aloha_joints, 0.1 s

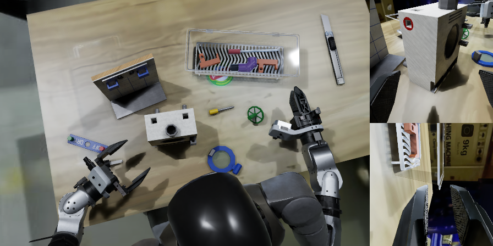R joints 39 -8 -34 -25 -53 -23 0, 172 -319 79, 96 -25 -16, 13 -10 99, 21. L joints -28 80 -68 -3 -63 -43 -44, 209 92 92, 23 -96 -14, -97 -23 1, 80. Camera 100 19 931, 15 -8 -99, -46 -89 0
[-0.497, 1.400, -1.187, -0.051, -1.093, -0.742, -0.767, 0.98, 0.676, -0.146, -0.600, -0.428, -0.931, -0.394, -0.008, 0.25]

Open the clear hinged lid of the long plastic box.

[-0.463, 1.418, -1.194, -0.071, -1.069, -0.772, -0.730, 0.98, 0.662, -0.145, -0.604, -0.390, -0.965, -0.403, -0.065, 0.26]
